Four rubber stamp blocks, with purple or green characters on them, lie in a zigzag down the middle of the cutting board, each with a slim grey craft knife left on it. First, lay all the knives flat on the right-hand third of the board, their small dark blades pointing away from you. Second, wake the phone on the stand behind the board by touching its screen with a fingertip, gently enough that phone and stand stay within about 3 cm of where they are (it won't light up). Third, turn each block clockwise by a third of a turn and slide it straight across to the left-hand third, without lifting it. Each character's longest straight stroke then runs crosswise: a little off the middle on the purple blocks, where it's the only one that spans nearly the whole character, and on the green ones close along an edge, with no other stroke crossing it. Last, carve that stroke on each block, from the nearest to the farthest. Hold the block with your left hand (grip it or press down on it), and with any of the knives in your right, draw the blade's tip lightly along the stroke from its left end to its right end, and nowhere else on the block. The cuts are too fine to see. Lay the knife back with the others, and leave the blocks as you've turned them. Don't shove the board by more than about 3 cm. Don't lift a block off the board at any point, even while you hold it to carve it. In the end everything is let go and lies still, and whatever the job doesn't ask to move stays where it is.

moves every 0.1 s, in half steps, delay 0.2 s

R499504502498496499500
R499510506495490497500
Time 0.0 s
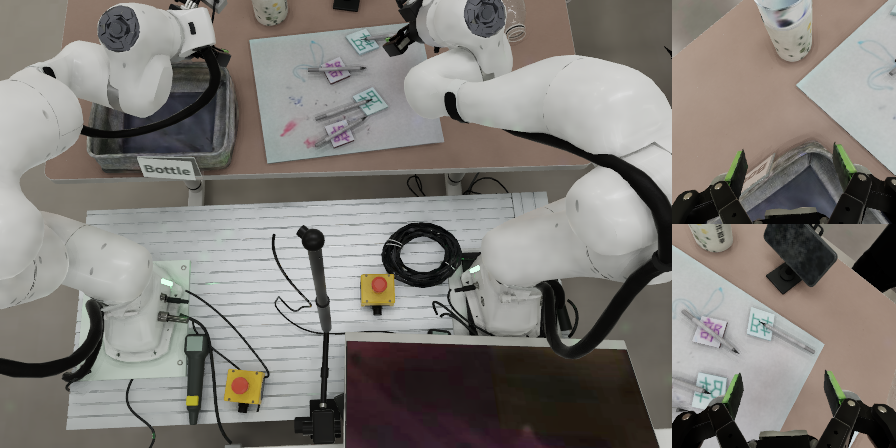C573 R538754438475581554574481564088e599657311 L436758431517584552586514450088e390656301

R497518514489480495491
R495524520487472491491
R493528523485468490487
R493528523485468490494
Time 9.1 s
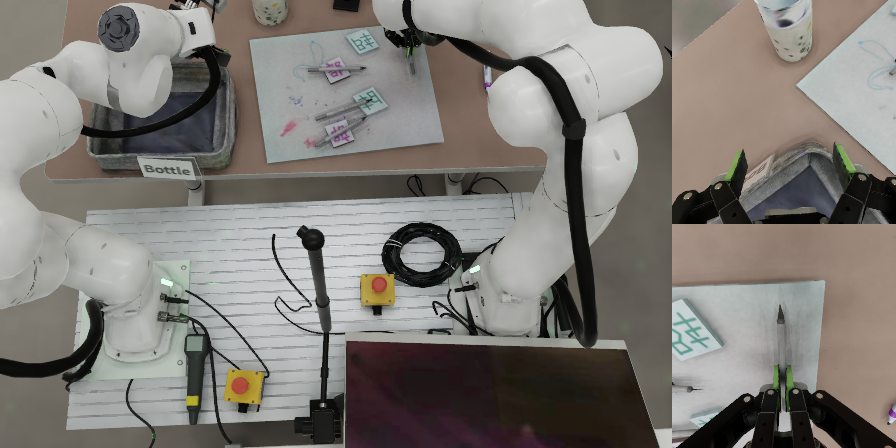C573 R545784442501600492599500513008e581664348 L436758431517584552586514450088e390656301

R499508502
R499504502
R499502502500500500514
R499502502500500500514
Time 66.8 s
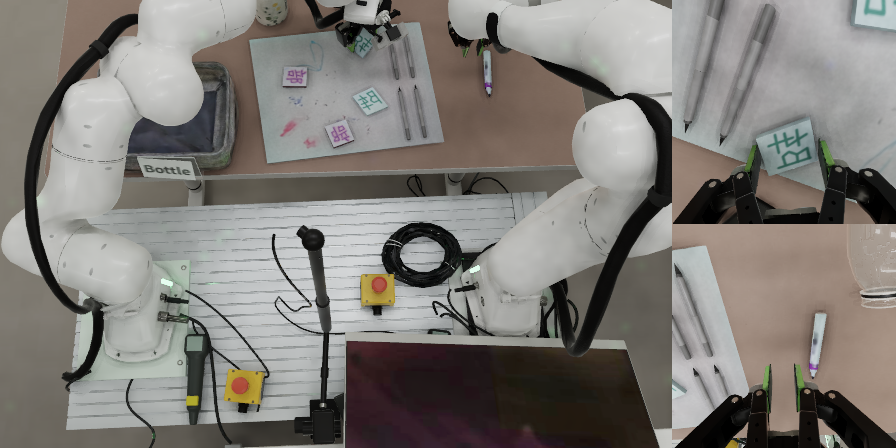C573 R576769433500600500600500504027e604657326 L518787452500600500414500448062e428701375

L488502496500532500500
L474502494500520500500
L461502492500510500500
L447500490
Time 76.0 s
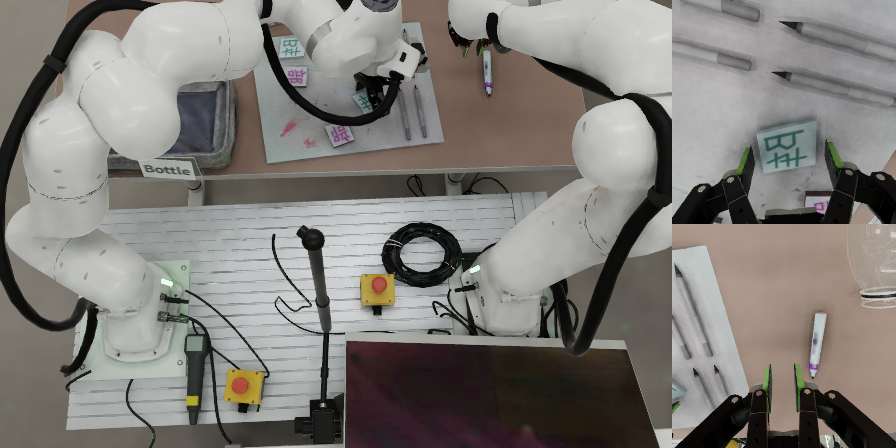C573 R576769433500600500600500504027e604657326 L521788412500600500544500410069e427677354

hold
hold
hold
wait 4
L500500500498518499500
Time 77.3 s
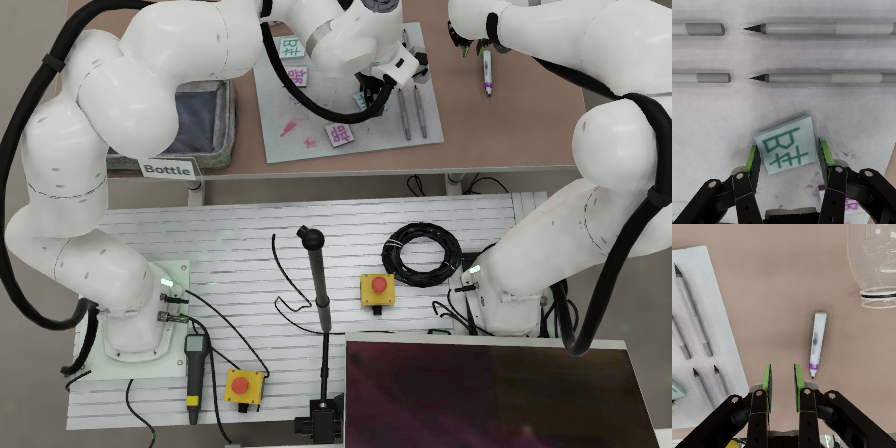C573 R576769433500600500600500504027e604657326 L521788412499600500515500401062e426677354

L500502500498586499500
L499502502498584499500
L498502499498584499500
L498500499498586499500
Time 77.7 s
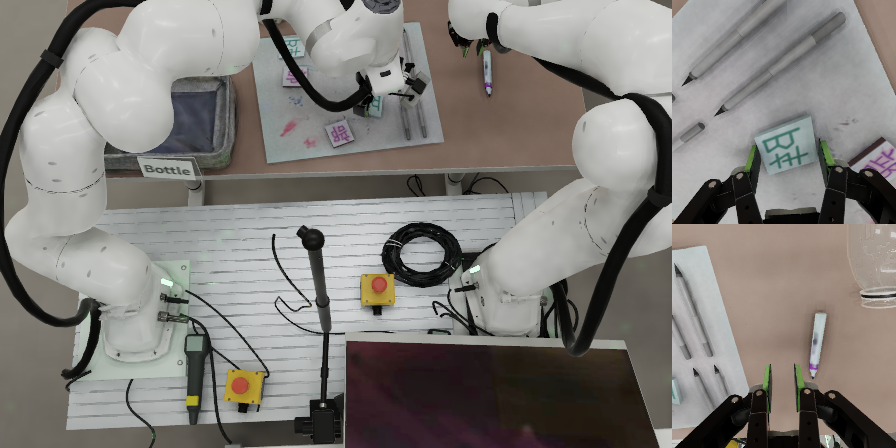C573 R576769433500600500600500504027e604657326 L521788412500600501446500416062e424678357

L498502499500574500500
L500502500500562500500
L492502498500546500500
L483500498497532501500
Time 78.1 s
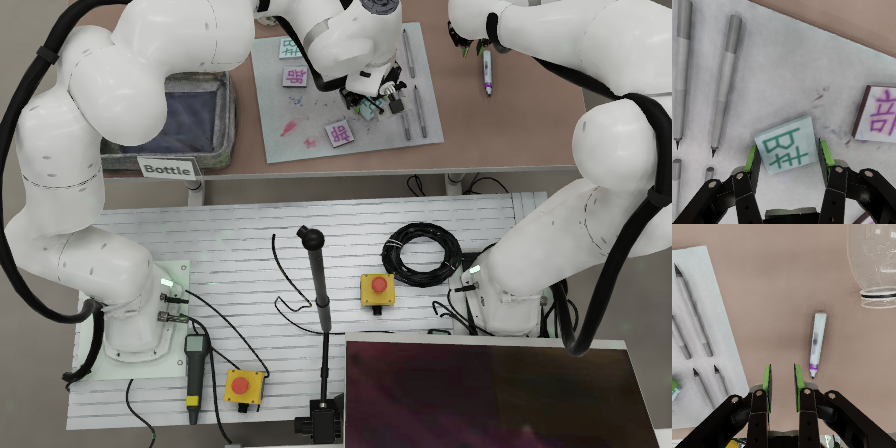C573 R576769433500600500600500504027e604657326 L521788412500600501409501459062e422679359

L464500496498520499500
L452498494500510500500
L436498489
L433500487
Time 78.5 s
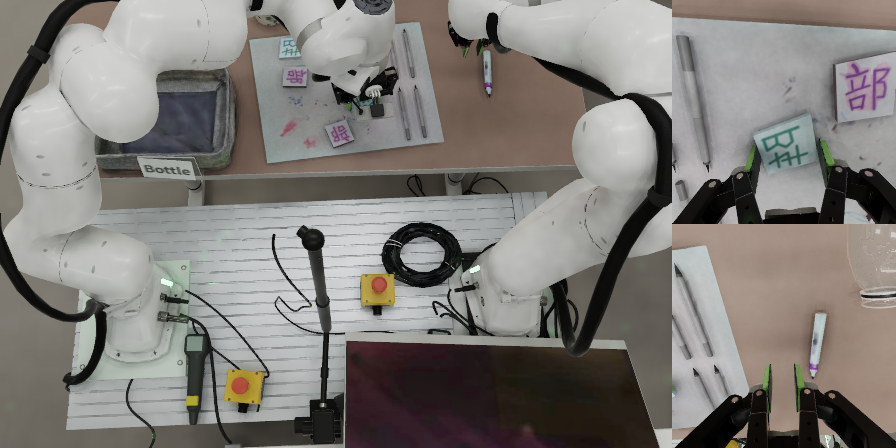C573 R576769433500600500600500504027e604657326 L516788412500600500403500474062e419677358

L457500492
L457500492
L447500490
L444498490
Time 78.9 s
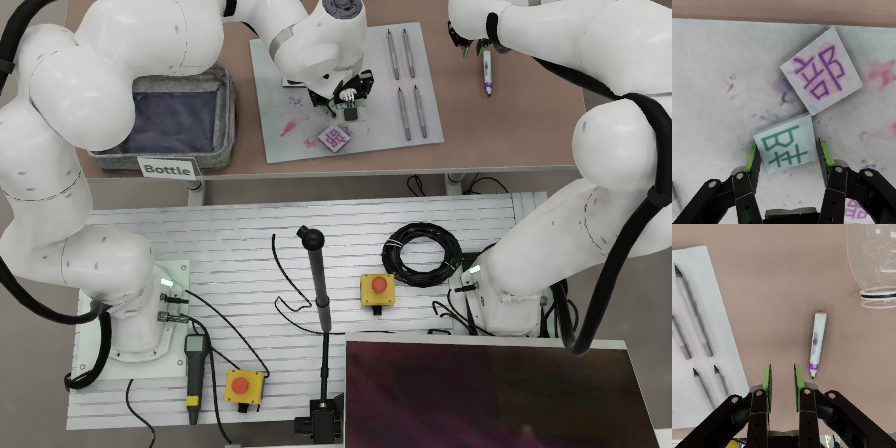C573 R576769433500600500600500504027e604657326 L505788410499600501403500475062e413670352

L449498490
L459500489
L454500493
L475498497
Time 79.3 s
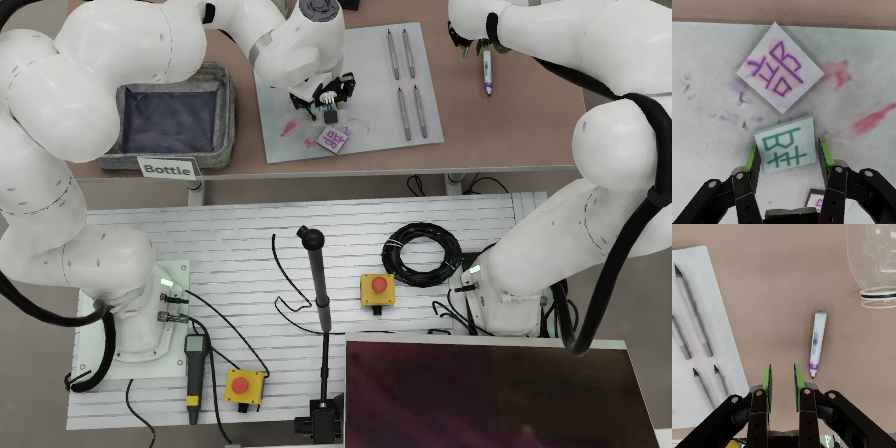C573 R576769433500600500600500504027e604657326 L494788409499600501403499475062e409666347

L482498496
L482500496
L475500497
L482500496
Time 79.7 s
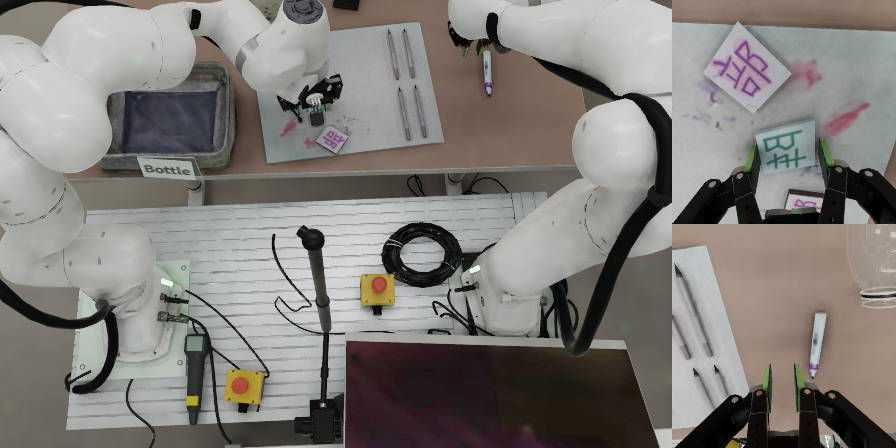C573 R576769433500600500600500504027e604657326 L487788408499600501403500475062e407663342

L487498496
L491498500
L489500499498512499500
L488500496498522499500
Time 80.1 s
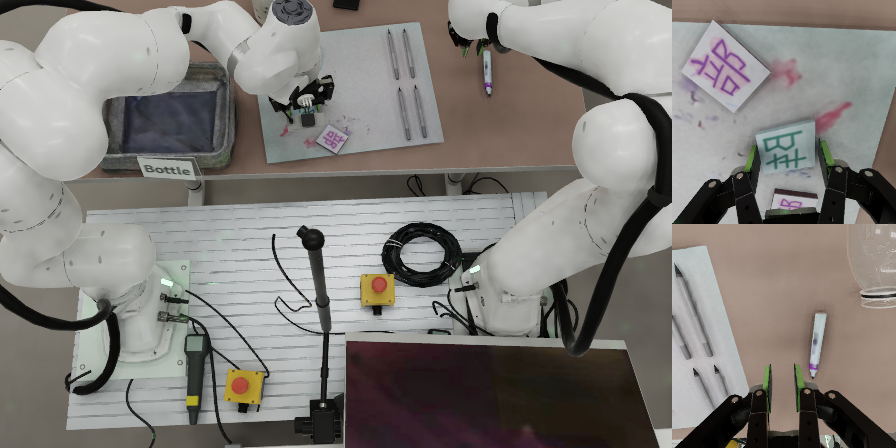C573 R576769433500600500600500504027e604657326 L484788407500600501403500475062e407662339

L487500498499520497500
L494498499501532498500
L501500498500548500500
L500498500500542500500
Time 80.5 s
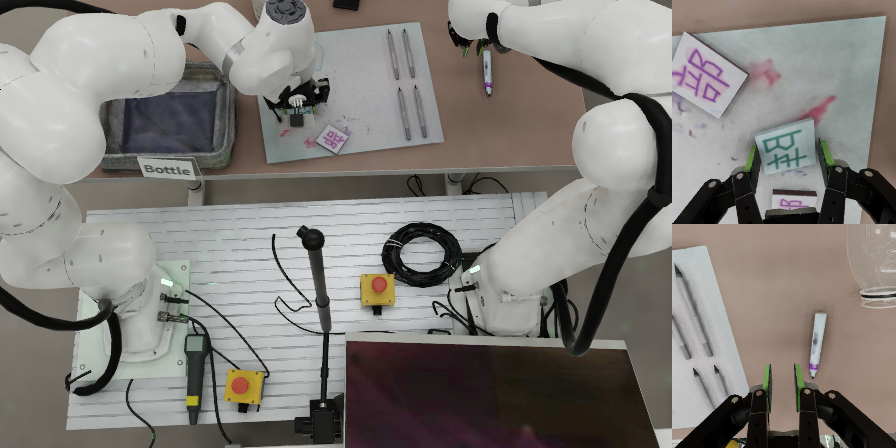C573 R576769433500600500600500504027e604657326 L482788407500600500400500495062e406662338

L499498502498530499500
L499500502498514499500
L503500499
L503498499500500500509
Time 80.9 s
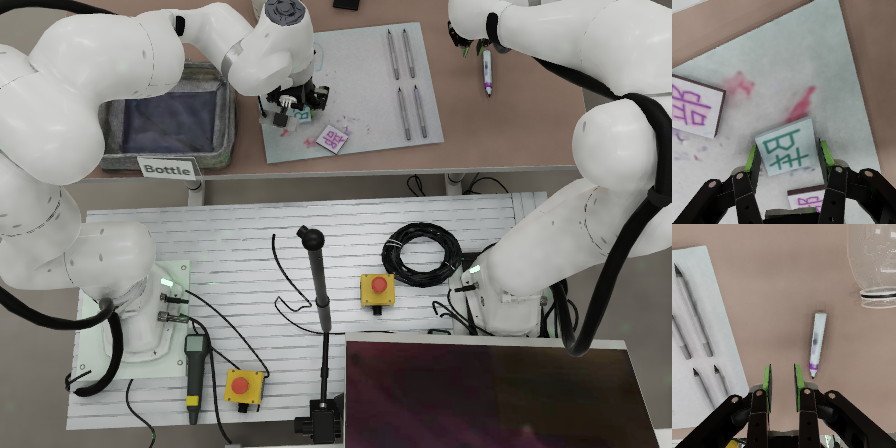C573 R576769433500600500600500504027e604657326 L482788407500600500402500517062e406661337

L503496499500500500509
L500498500500500500507
hold
hold
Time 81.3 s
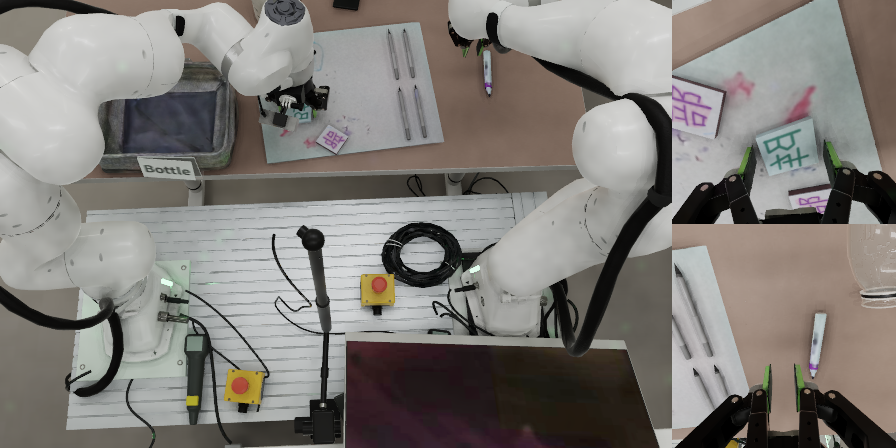C573 R576769433500600500600500504027e604657326 L482788407500600500402500518071e406661337

hold
L503492499
L505484498
L520474486
L535470475
L553480466498490499500
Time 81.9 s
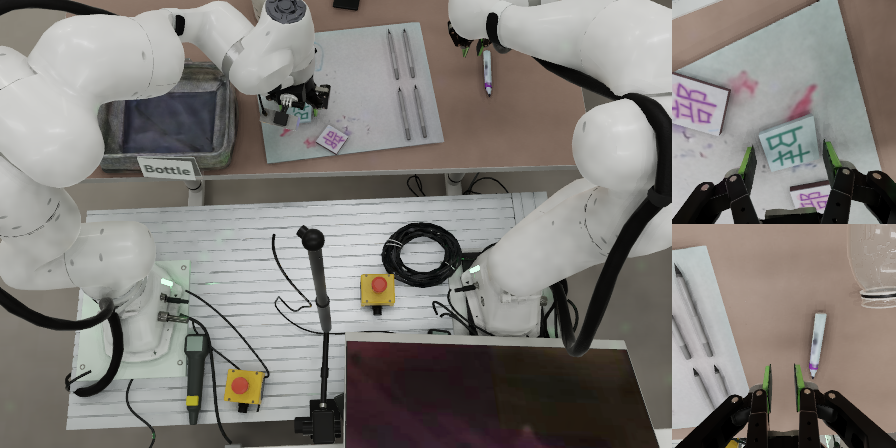C573 R576769433500600500600500504027e604657326 L484785406500600500402500518071e406661336

L555490465500482500500
L547500472500484500500
L537502478500484500500
L530500484500482500500
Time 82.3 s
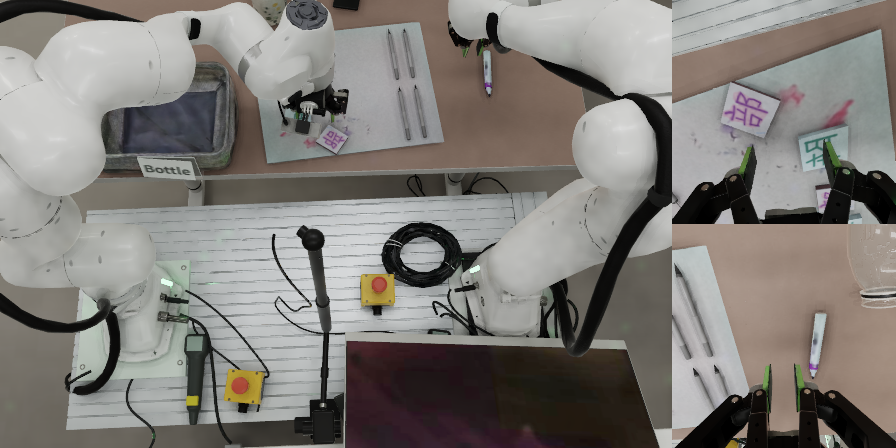C573 R576769433500600500600500504027e604657326 L493782399500600500400500510071e408661335

L528502485500486500500
L524502487500488500500
L517502493500490500500
L513502495499494502500
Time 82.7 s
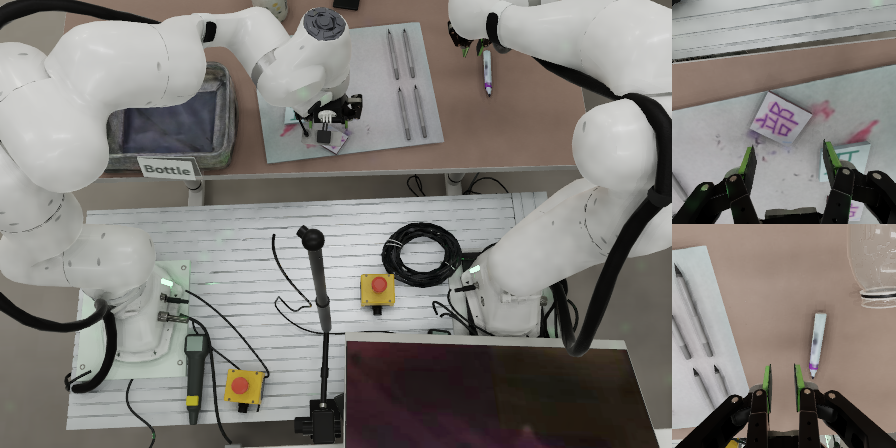C573 R576769433500600500600500504027e604657326 L499782395501600500400501498071e410662337

L512502495499488502500
L513502495500482500500
L514502494500482500500
L514502494500484500500
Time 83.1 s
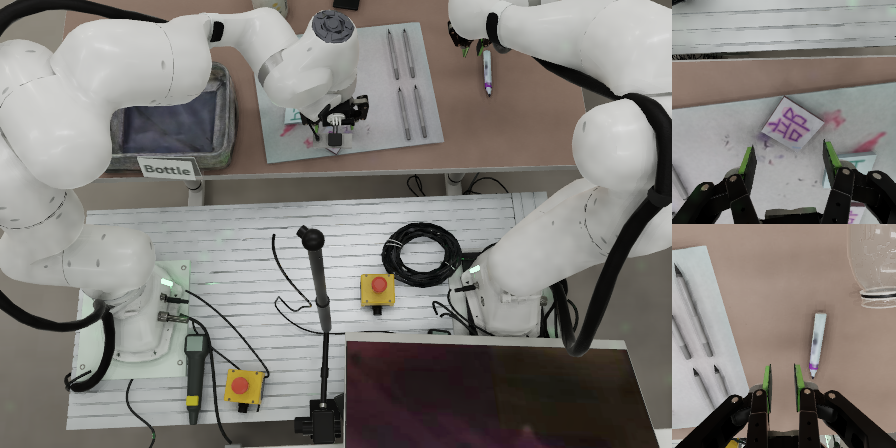C573 R576769433500600500600500504027e604657326 L502782394500600500401500489071e411663338

L510502498500490500500
L504502502500472500500
L501500503500448500500
L503500499500426500500
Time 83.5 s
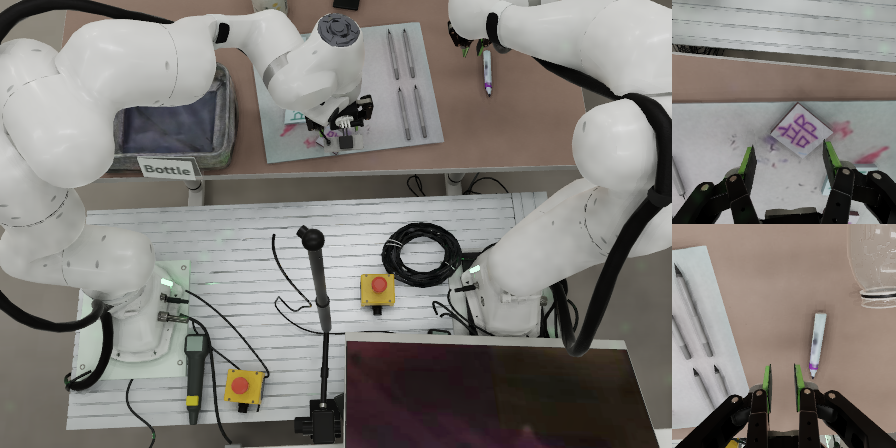C573 R576769433500600500600500504027e604657326 L504782393500600500403500476071e412663339

L501500498502412501500
L502500501502408501500
L503500499500408500500
L502500501500408500500
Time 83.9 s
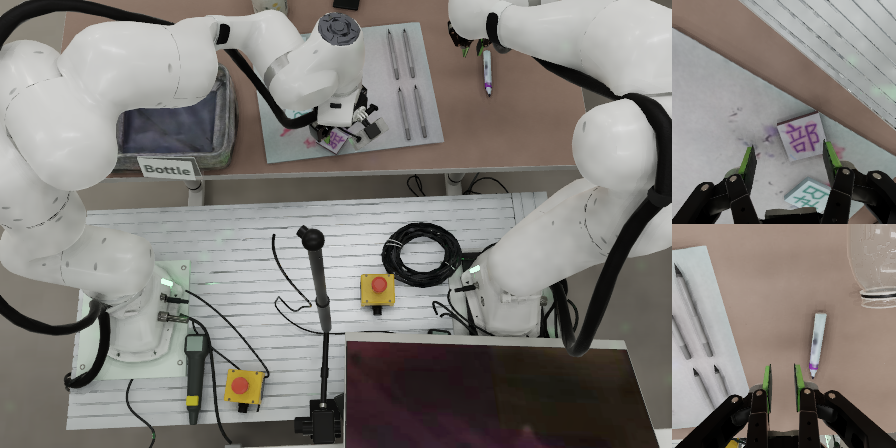C573 R576769433500600500600500504027e604657326 L504782393500600500433500425071e412663338

L502500501502408501500
L503500499502414501500
L503500499501422498500
L501500503501442498500
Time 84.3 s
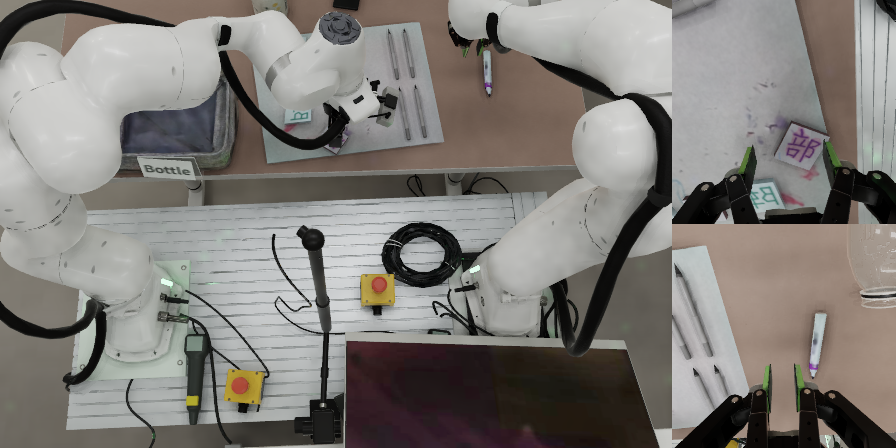C573 R576769433500600500600500504027e604657326 L504782393499600500506500400071e414663337

L499502502500460500500
L501502498500480500500
hold
hold
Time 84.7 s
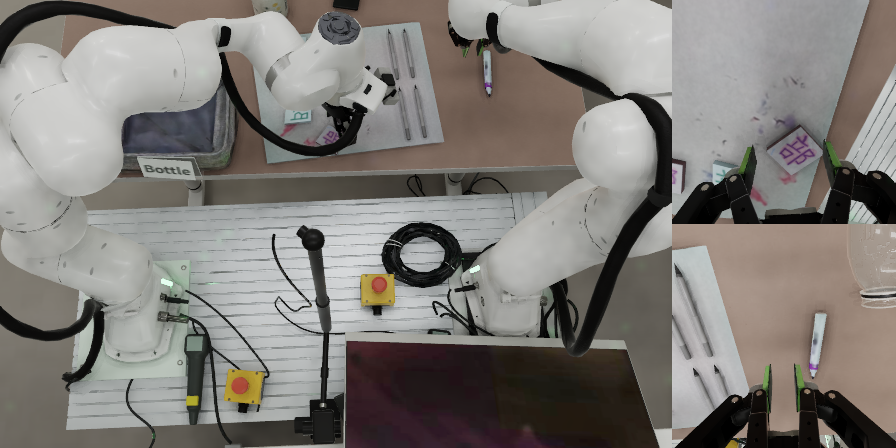C573 R576769433500600500600500504027e604657326 L504782393500600500537500407071e414663336

hold
L495500493500490500500
L490500488500484500500
L488498488500486500500
L495498493500492500500
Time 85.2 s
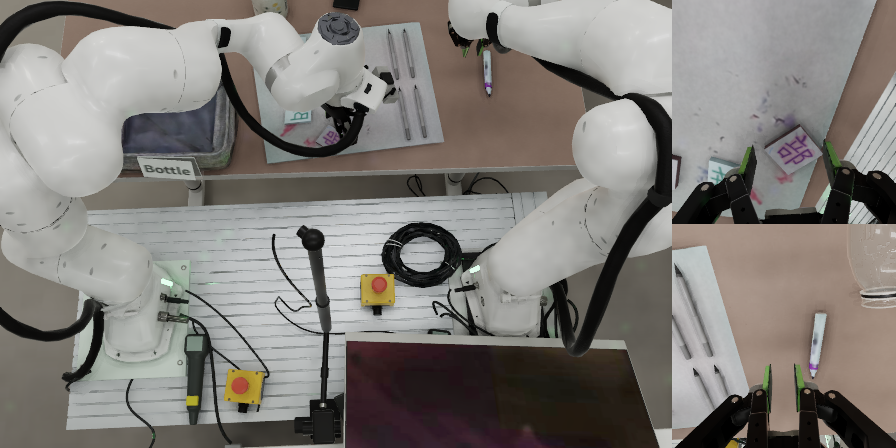C573 R576769433500600500600500504027e604657326 L503782392499600500544500410071e414663335

L494500495500490500500
L491502491500482500500
L490502488501480498500
L492500489503482499500
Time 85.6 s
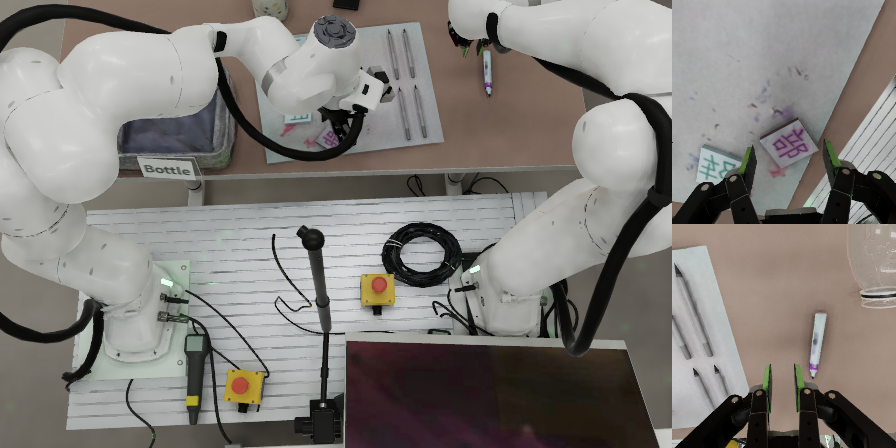C573 R576769433500600500600500504027e604657326 L502782390499600499553500415071e413662333

L494502495502466501500
L498500499500448500500
L502500501500452500500
L503500499500460500500
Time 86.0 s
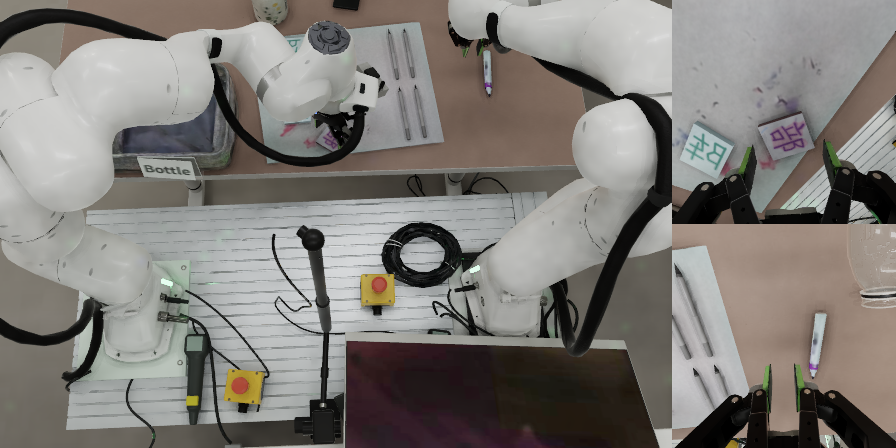C573 R576769433500600500600500504027e604657326 L500782389500600500570500428071e412661331

L500500500500480500500
L499500502
hold
hold
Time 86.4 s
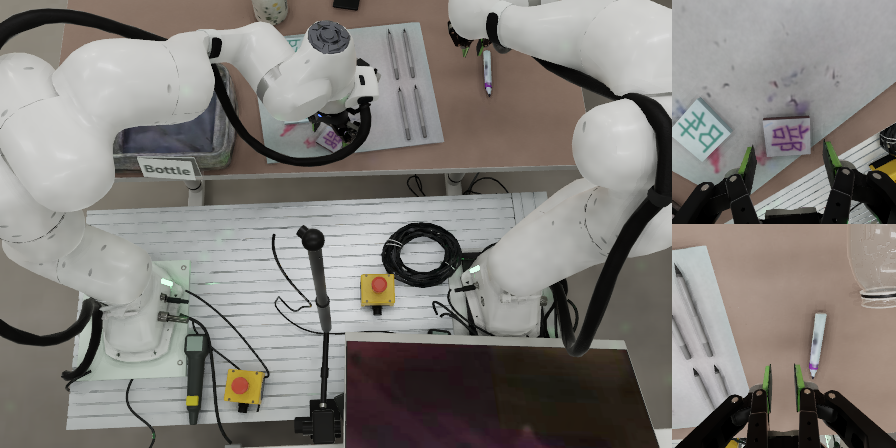C573 R576769433500600500600500504027e604657326 L500782389500600500584500446071e413661331

hold
L500512500
L501522498
L500528500
L501524503
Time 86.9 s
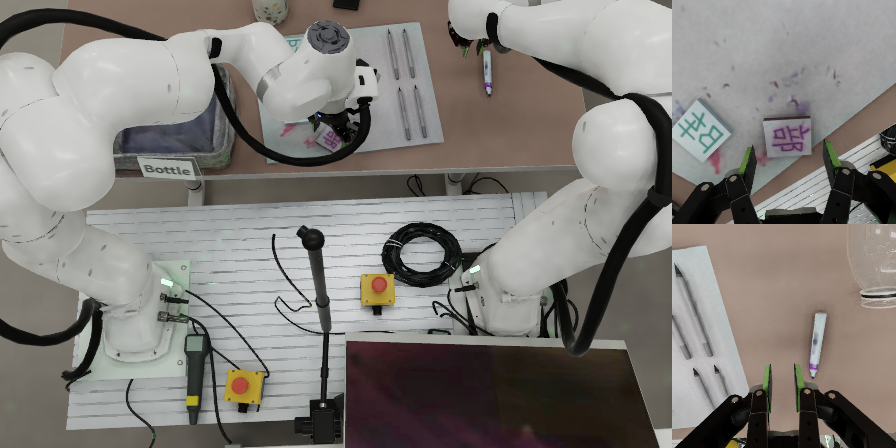C573 R576769433500600500600500504027e604657326 L500783388500600500584500445071e413661331

L501510503500500500487
L502504501500500500487
L502500501502500501489
hold
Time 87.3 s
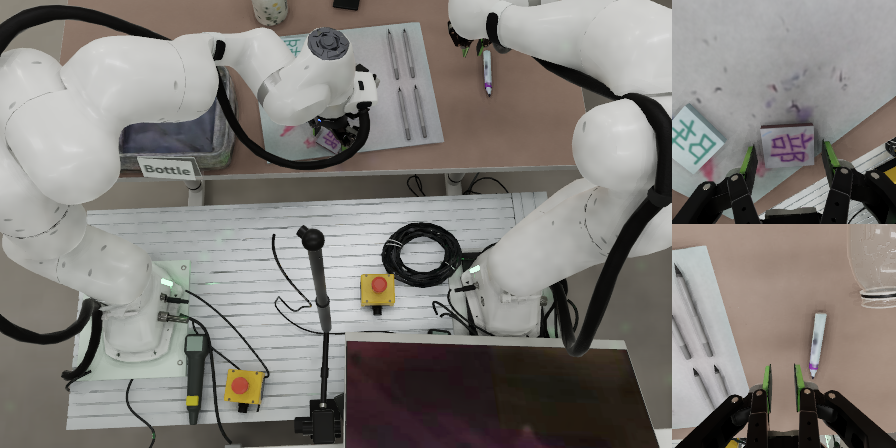C573 R576769433500600500600500504027e604657326 L500787389500600499584500445064e414662333

hold
hold
hold
hold
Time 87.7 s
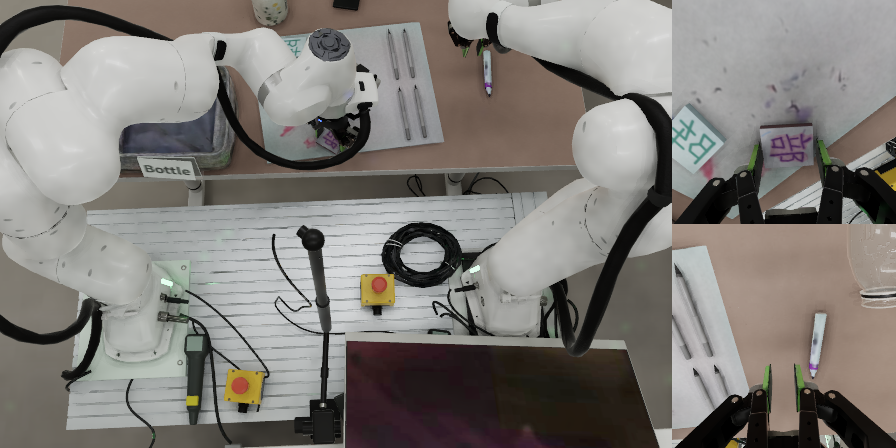C573 R576769433500600500600500504027e604657326 L500787389500600500584500445057e414662333

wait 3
L500500500500516500500
L500500500500534500500
L498500499498556499500
L498500499498572499500
L498500499498580499500
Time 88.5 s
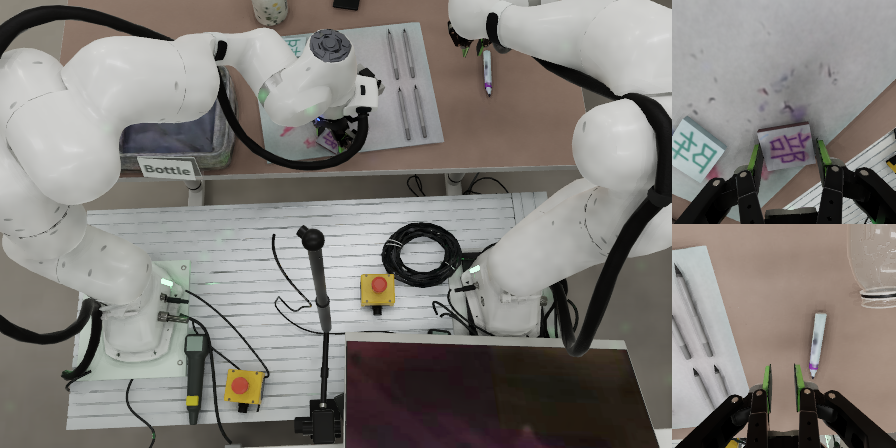C573 R576769433500600500600500504027e604657326 L501787389499600501572501430057e414662333

L499500497497588501500
L496502498499590502500
L497500501500590500500
L497500501498590499500
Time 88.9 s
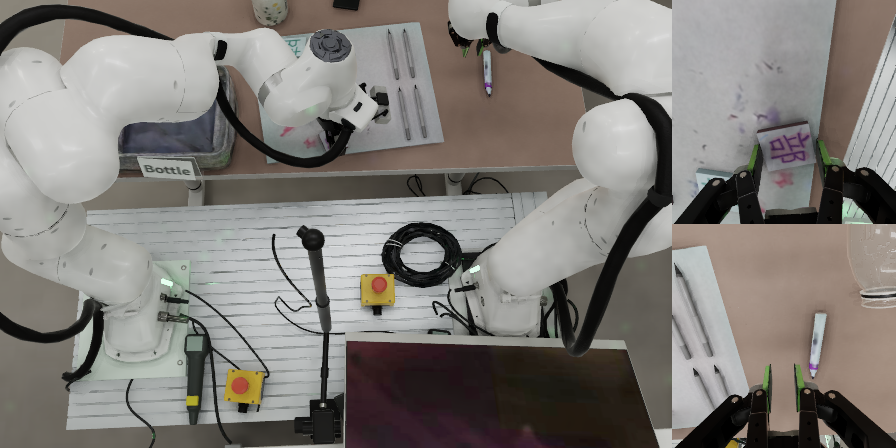C573 R576769433500600500600500504027e604657326 L501787388499600501507501400058e413662334

L497500501498588499500
L498500499498588499500
L497500496500590500500
L496500500500590500500
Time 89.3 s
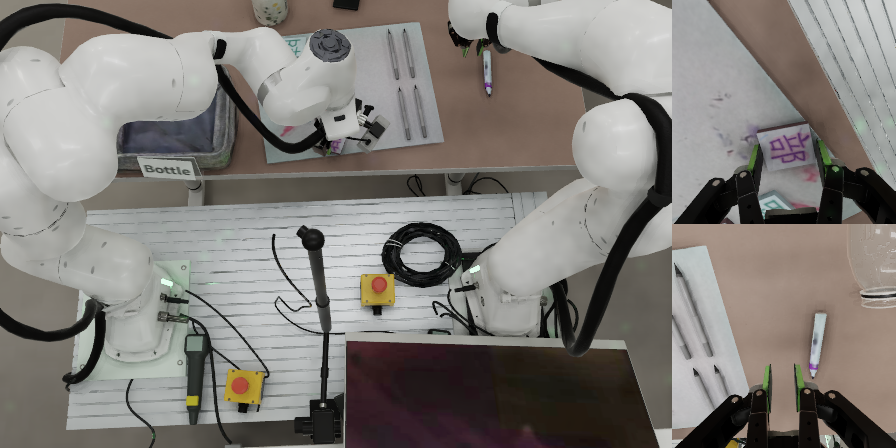C573 R576769433500600500600500504027e604657326 L501787389500600500448500414057e413662334

L495500502500590500500
L497500501500578500500
L498500499500566500500
L492502498500548500500
